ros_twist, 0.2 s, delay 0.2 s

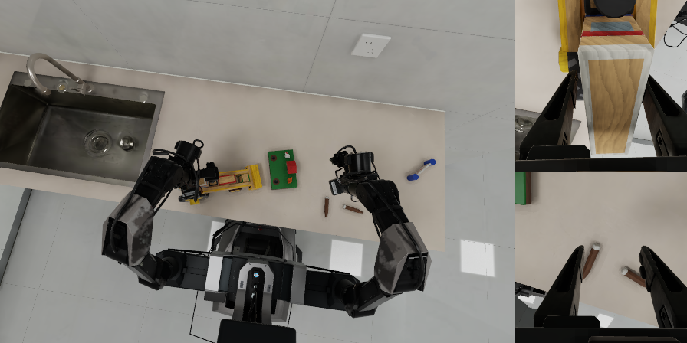R 387 -242 155, 25 6 -97, 40 -91 4, 47. L 314 260 155, -1 -2 -100, -94 -34 1, 47. Camera 239 20 950, 18 3 -98, 13 -99 -1

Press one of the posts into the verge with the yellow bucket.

right_twist: {linear: {x: -0.072, y: -0.009, z: -0.106}, angular: {x: -0.05, y: 0.81, z: -0.49}}
right_gripper: {position: 0.038}
left_twist: {linear: {x: -0.001, y: 0.003, z: 0.163}, angular: {x: 0.00, y: 0.01, z: 0.00}}
left_gripper: {position: 0.048}
